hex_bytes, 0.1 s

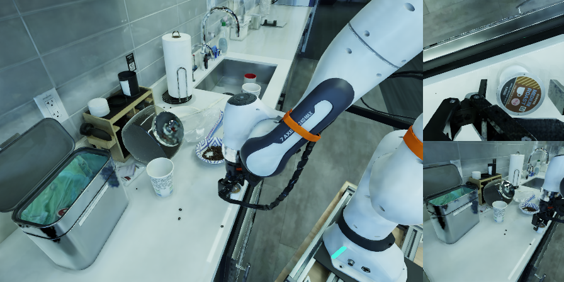R 75 619 480, 1 100 -1, -66 0 -75, 73. Camera 650, 0 64 77, 100 0 0

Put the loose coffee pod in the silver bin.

800800800800800800391
